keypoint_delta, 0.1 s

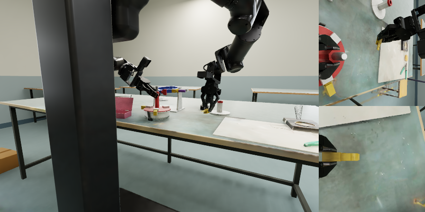R 250 159 799, -17 97 -19, -72 1 69, 16. L -14 90 830, 76 57 -32, -39 0 -92, 20. Camera 212, 0 18 98, 100 0 0

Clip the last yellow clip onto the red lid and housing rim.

R471498521485500514509500494 L500500500508500519492500481
